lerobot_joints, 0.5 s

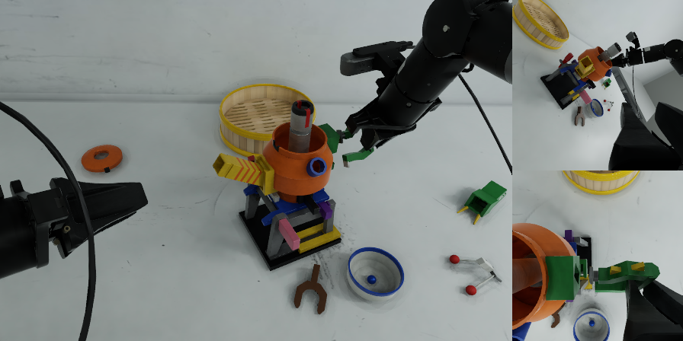R joints 13 113 -105 3 64 -10, 464 -164 174, 34 14 -93, 41 -91 1, 14. L joints 3 52 -30 -88 51 52, 242 134 269, 61 -75 -23, -36 -53 76, 31. Camera 14 19 515, 74 -1 -67, 0 -100 1
{"right_j1.pos": 13.3, "right_j2.pos": 113.3, "right_j3.pos": -105.0, "right_j4.pos": 3.3, "right_j5.pos": 63.9, "right_j6.pos": -10.0, "right_grip.pos": 14, "left_j1.pos": 3.2, "left_j2.pos": 52.3, "left_j3.pos": -29.6, "left_j4.pos": -88.0, "left_j5.pos": 51.4, "left_j6.pos": 51.6, "left_grip.pos": 31}

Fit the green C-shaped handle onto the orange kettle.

{"right_j1.pos": 14.0, "right_j2.pos": 113.2, "right_j3.pos": -104.8, "right_j4.pos": 3.3, "right_j5.pos": 63.5, "right_j6.pos": -10.1, "right_grip.pos": 0, "left_j1.pos": 3.1, "left_j2.pos": 52.3, "left_j3.pos": -29.6, "left_j4.pos": -88.0, "left_j5.pos": 51.4, "left_j6.pos": 51.6, "left_grip.pos": 31}
